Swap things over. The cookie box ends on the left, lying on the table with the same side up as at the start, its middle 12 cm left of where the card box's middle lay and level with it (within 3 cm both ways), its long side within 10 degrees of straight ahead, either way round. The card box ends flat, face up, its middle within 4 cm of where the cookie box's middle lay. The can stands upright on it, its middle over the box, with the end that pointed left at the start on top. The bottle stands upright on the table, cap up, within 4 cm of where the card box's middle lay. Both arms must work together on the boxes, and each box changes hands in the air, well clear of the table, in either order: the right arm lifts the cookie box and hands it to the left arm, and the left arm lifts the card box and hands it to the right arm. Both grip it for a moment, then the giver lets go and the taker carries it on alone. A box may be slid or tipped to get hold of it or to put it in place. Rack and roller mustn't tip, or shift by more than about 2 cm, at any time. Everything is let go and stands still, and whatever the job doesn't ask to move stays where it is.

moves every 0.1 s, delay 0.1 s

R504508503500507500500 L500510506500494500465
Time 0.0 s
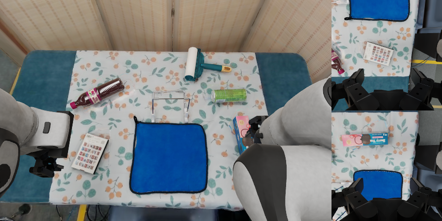C567 R556637280501600501502501400085e557553161 L431635282499600502501502400085e432553162

R508516505500514500500 L499519512499488501465
R515531509500526500500 L499539525498476502468
R520545512499535500500 L499557536497467503477
R522555514498541501500 L499572544496460503486
R522559515498544501500 L500580548495456503495
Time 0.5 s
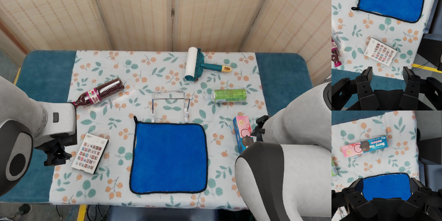C567 R560643282501600503478503402085e555552164 L430643288497600501523502403053e433550171

R522559516498545501500 L500583550495454503500
R522558517498545501500 L501581552495453502500
R522558517498546502500 L501579555495453502500
R521558517498546502500 L500578556495454503500
R522559517498546502500 L499572553495458503500
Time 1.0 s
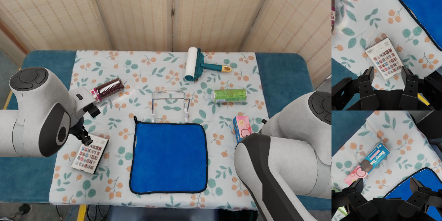C567 R569662288502600502430502428085e552547181 L430670303495600494572499431050e434546205

R521559517498546502500 L499567550496462503500
R520557517499544502500 L500554541497470503500
R519554518499542502500 L499542533498477503500
R515545517499534502500 L498526523499485502500
R512536515498527501500 L497514515500492502500
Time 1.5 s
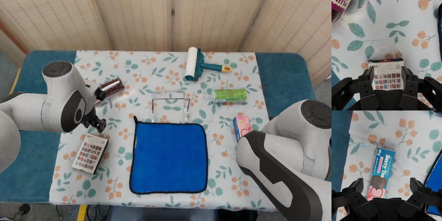C567 R577680293501600501403501475085e556545201 L429690316497599486594498466050e430552232

R507524512498517501500 L497507510501496502500
R504515509499510500500 L497503506501498502500
R502509507499505500500 L498503504
R501506505 L498503503
R501505503 L498504502
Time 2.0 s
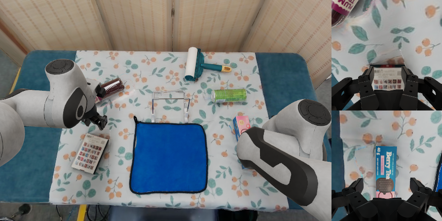C567 R579686296499600500400499492085e559546211 L429692318496599486595499470050e429554236

R501505502 L499503502
R501505501 L500503502
R501505501 L501502502
R501503501
hold
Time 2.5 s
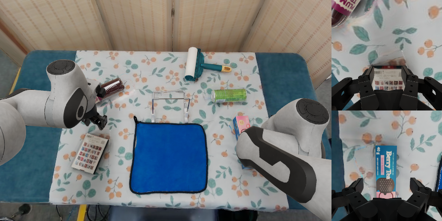C567 R579687296500600499400500494085e560546212 L429693319496599486596500471050e429555237

hold
hold
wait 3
R500514498 L501510500
R500528497501501499500 L503520501
R500543497 L504534501
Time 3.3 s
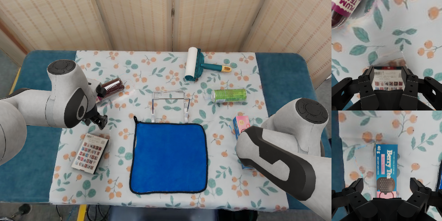C567 R579688297500600500400500494085e561547215 L429694319495599487596500471050e429555238

R500552496 L505544501
R500551496 L504542501
R501545498 L502536501
R503531499498501501460 L501521501
R504518501499501500460 L500507501
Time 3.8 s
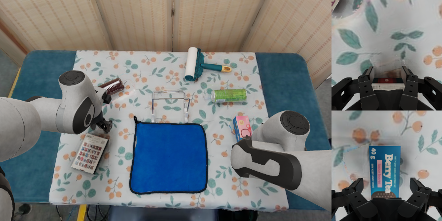C567 R578704295501600500400501494084e566551227 L430707319496599486595500470050e428560246

R504507503499501500460 L495499490501498500500
R504502503500500500460 L491495480502497499500
R503500502500500500460 L483494469502491499500
R503501500500500500460 L478493459502485499500
R502501499499500500460 L476492454501480499500
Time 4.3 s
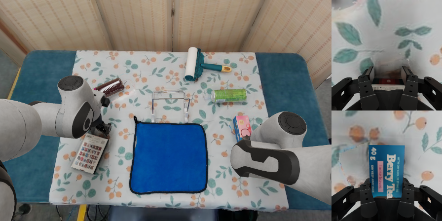C567 R579707296500600500400500495044e568553231 L428710316496599487597501474050e427560246

R501502499499500500460 L476491451501478499500
R501493496499498500460 L480492449501477499500
R500485493499496500460 L483492449501477498500
R500467486499492500490 L487492448501477498500
R500448480500488500490 L488492448501478498500
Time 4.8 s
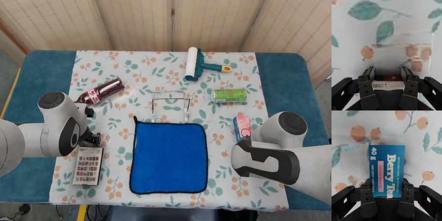C567 R579706296500600500400500494042e567552229 L419709302499599487600501500050e426556239

R495432475500484500490 L490491448501478499500
R490422470501482500490 L492491447501477499500
R480425470501480500490 L494492447501477499500
R471431471501479500490 L496492446501477499500
R458444477501477500490 L498493451501480499500
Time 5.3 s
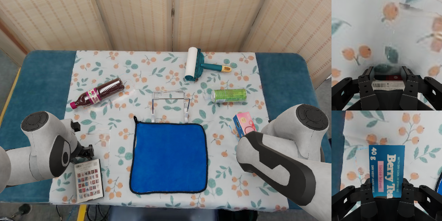C567 R579687293500600499403500475042e559546211 L415709286503599487597501526050e426552231

R449455482500476500490 L500493456501482499500
R439467488500475500490 L500483473501487499500
R433476493500475500490 L498473487501490499500
R430484498500475500490 L498453497499487497500
R430488500499475500490 L498436499497482495500
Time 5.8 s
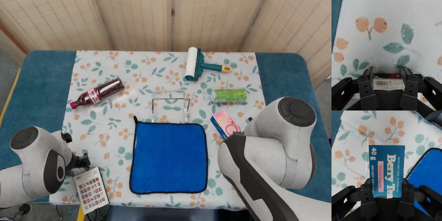C567 R559674291501600501414501449042e552545193 L415706277505599488591501543050e427549222

R430490503498476501490 L500419501496476493500
R431490506498476501490 L501408503496472491500
R431491509498476501490 L511407508495470490535
R430493511498476501490 L520411512494468490535
R429494511497476501490 L536424521494467489532
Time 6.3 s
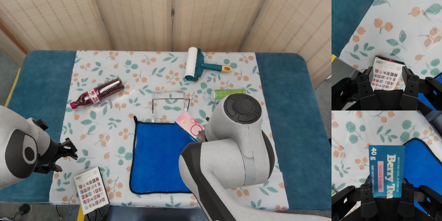C567 R533671293501600503433503426042e550545193 L414679281516598486573498568057e431545201

R429495512496475501490 L549436529493467489524
R430495512496475501490 L562451537492468489515
R431495513496475500490 L570462542491470489507
R433495514497475499490 L571470543491473489500
R434495514497476499490 L568476542491475490500
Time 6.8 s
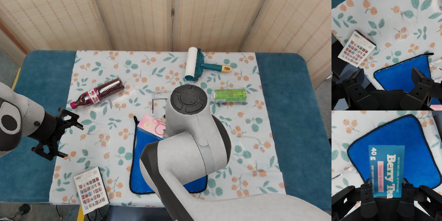C567 R507669297499600503457502410042e548546202 L430658295531595492539496592085e434545195

R442496512497478499490 L555483534492480491500
R449497511497481499490 L543487526493484492500
R462497508497484498490 L528492515495491494500
R471497506497487498490 L517494507497495495500
R482497503497491498490 L511496502498498496500
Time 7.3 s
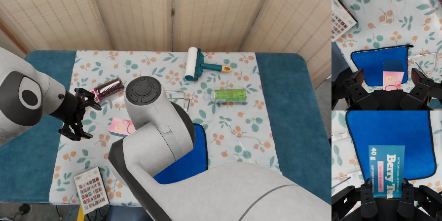C567 R487668301499600502478502403042e546547214 L445653307538592494517499599085e434545202

R491496501497494499490 L510496499498499496500
R497496499498495498490 L509496498498500496500
R499495497498496498490 L509496498498500496500
R500495496498497498490 L508497498499500497500
R500495496498497498490 L505498498
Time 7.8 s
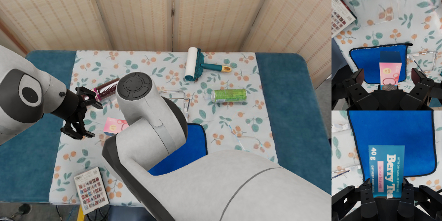C567 R483668302499600501482501402042e545548217 L446652308540591494515500599085e434545203

R500495497499497499490 L502499499
R501496498
R502498499 L498499499
R503499499
R503499500
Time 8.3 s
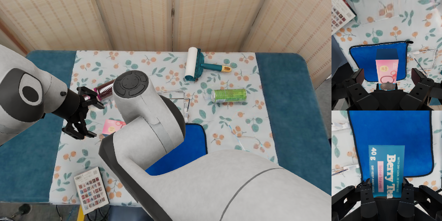C567 R483667302500600499485499401042e545548217 L447652307541591493515500599085e434545203

R502499499
R501499499
R501499499
R501499499
R501499499
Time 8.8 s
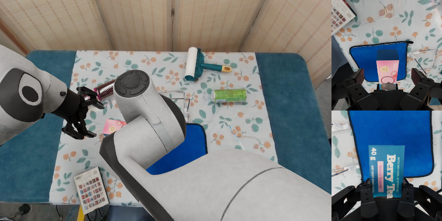C567 R483667302500600499485499401042e545548217 L447652307541591493515500599085e434545203

hold
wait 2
R501500498
R501501498
R501501498
hold
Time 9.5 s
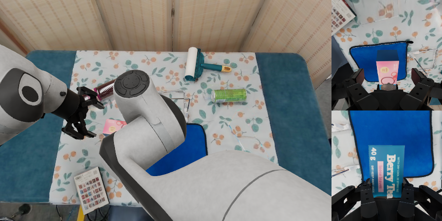C567 R483667302500600500485500401042e545548217 L447652307541591493516500599085e434545203

hold
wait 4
L508509498
L517518497499499499500
L525526495
L529533496
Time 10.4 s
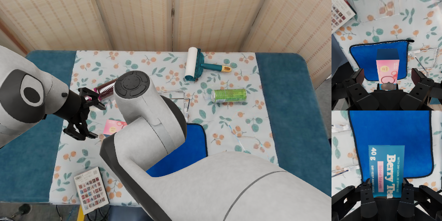C567 R484667301500600500485500401042e545548217 L449653306543590493516501599085e434545203

L529536498
L527536499
L522532501501500501500
L518528502
L511521503502499501460
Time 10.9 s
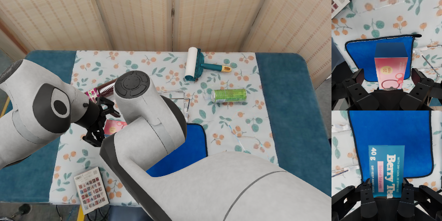C567 R484667301500600500485500401042e545548217 L459662304543590492516501599085e435545206

L507515504502499501460
L504510505502500501460
L503508505502500501460
L503507506502500501460
L503507504501500501460
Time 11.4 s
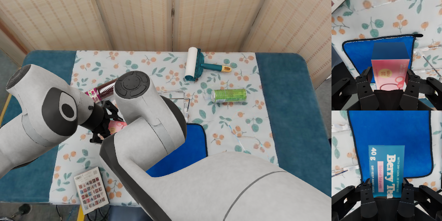C567 R483667301500600499485499401042e545548217 L460665304543590493515501599051e435545207

R500499503 L503507502500500500460
R499498503 L503506502500500500460
R498498503 L502506502500500500460
R497497503 L500505502500500500460
R496497503 L499504502
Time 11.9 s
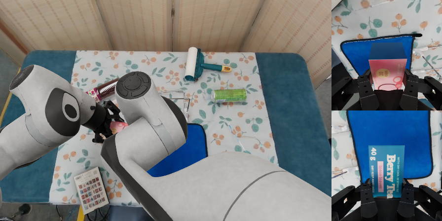C567 R484668301500600499485499401042e545548217 L461666305543590493516500599046e435545208

R496497503 L499503502
R496496503501500500538 L499503502
R496496503501500500538 L499503501
R496496502501500500538 L499503501
R498498501500500500531 L499503500
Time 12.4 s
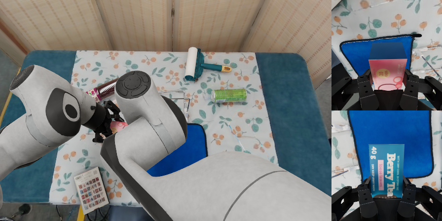C567 R483667302500600500485500401054e545548216 L461667305543590493515500599046e435545208

R504490496499500499522
R509481493498501498513 L498495502
R513471492496502500500 L485492504
R515464492495503501500 L473491507
R522469491490507508474 L454494508500508500490
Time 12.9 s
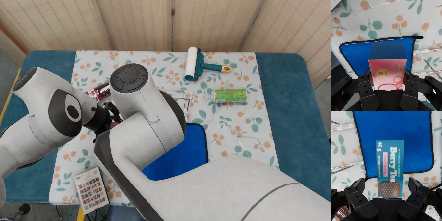C567 R482659303498600502483502401081e546547213 L460668305543590493515500599045e434546211

R528477491485512514474 L441498508499515501490
R534493490479517522477 L433505506498528501490
R537504491475521526487 L431512506497537501490
R536514490474523529500 L433517506496543500490
R534520488473523531500 L434520507496545500490
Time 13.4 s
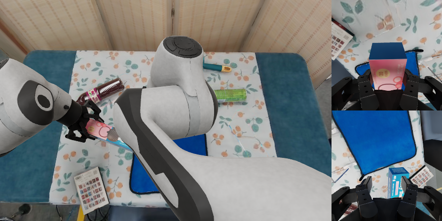C567 R489650302474595486466477409055e549546208 L439669306539591485541497591045e430547216

R530523487473523532500 L435521507496546500490
R528524488473523532500 L434520507496547501490
R527524489473524533500 L432519506496547501490
R526523490473524533500 L431518506496547501490
R526521490474524534500 L431521506496546501490
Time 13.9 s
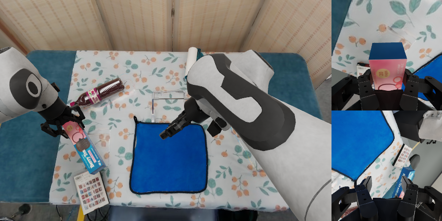C567 R500655300433570474457436437055e554547216 L416678307523592467585498553045e424552231

R526520491474524534500 L431524505496545501490
R526519492475524535500 L442530503496537501490
R526519492475525535500 L453536503496529501490
R525518493476524534500 L469543504497518501490
R524518493477523532500 L480548504498510502490
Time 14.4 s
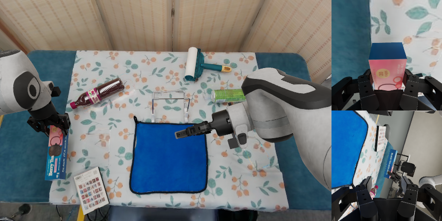C567 R510660299406531485474407475055e562551229 L397689307505591459600499508045e420558241

R519515494482519527500 L487542503498505502490
R515512494486515522500 L489534503499502502490
R508507495491509515500 L489524503
R504503495495505510500 L489517504
R501501496498502506500 L488508503
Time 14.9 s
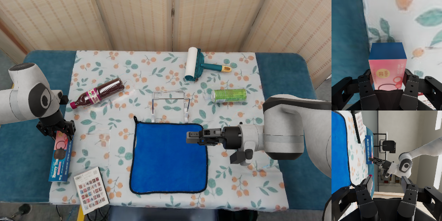C567 R516665299400505502495400498055e570558239 L395704307503591458600498503045e417564249

R501500496499501505500 L489504503
R501500496499501504500 L489504503
R501500496499501504500 L489504503
R501501496499501503500 L489504503
R502503496 L489504503
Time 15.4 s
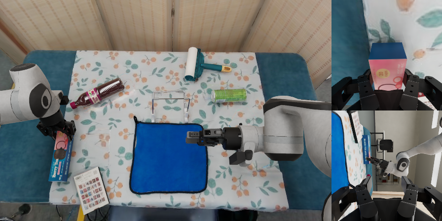C567 R516664298400502503498400499055e570558240 L395704308503591458600498502045e417565250

R501503497 L490504502
R501502498 L490504502
L491504502
L492504502
L493504501
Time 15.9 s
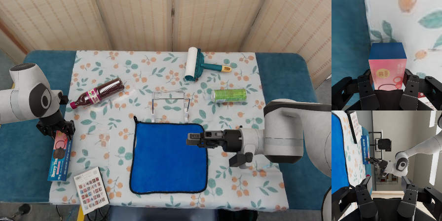C567 R517665297400500503500400500055e571559241 L394704308502591458600499502045e417565250

L493504501
L493504501
L494504501
L494504500
L495504500
L495504500
L495504500
L495504500
L495504500
L495504500
L495504500
L495504500
L495504500
L495504500
L495504500
L495504500
L495504500499500501530
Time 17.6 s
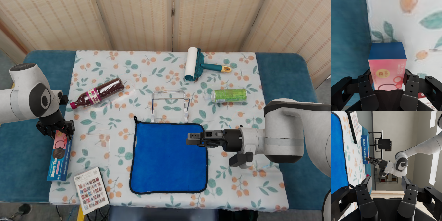C567 R517665298400500503500400500055e571559241 L394704308502591458600499501045e417565250

L495503500499500501530
L495503500499500501530
L496502500499500501524
L499485500500499501515
L501467501500499501507
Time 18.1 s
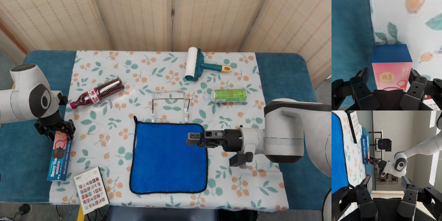C567 R517665298400500503500400500055e571559241 L392706308501591458600500501072e416566251

L503447497500499499500
L505430491500498498500
L509429477502496492479
L513434465505494487479
L520451443509490477482
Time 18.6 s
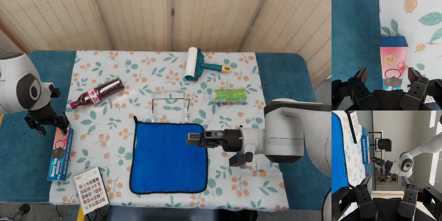C567 R517665297400500503500400500055e571559241 L391692310502591460600499503069e418561244

L525465424511488471491
L529475409514485465500
L532481403517483462500
L535483403520482461500
L537483405521482462500
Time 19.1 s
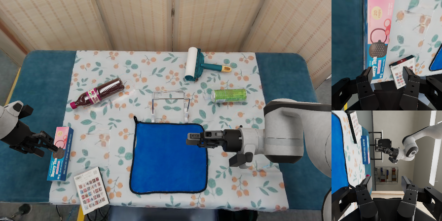C567 R517665297400500503500400500055e571559241 L395683287542588477591462517055e418550224

L540482408521482462500
L541480414522482461500
L540485422522482461500
L538490430523481462500
L534505444522482463500
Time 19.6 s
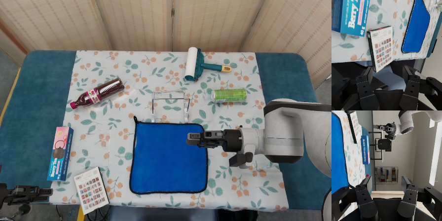C567 R517665297400500503500400500055e571559241 L404680252579561508559422522055e415548209

L529519456521482464500
L522541473518484466500
L515559484516486468500
L509566496514489471500
L507569501512491473500
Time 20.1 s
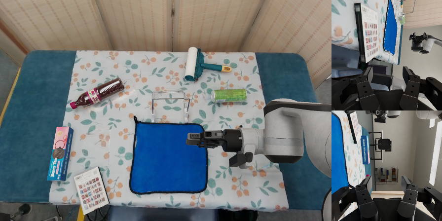C567 R517665297400500503500400500055e571559241 L412690236590526536524403510055e392560219

L509559504509493477500
L507546507509494482500
L502525511508494488500
L496507515507495493500
L494496517506495497500
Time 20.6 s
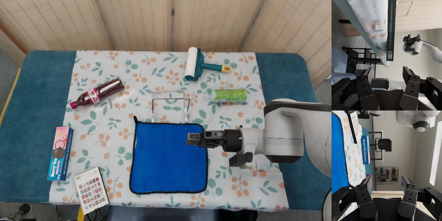C567 R517665297400500503500400500055e571559241 L415710232591504541502400505055e367591232

L494490517505495498500
L496488517505495499500
L498488516505495499500
L499490513504496499500
L499492509503498500500
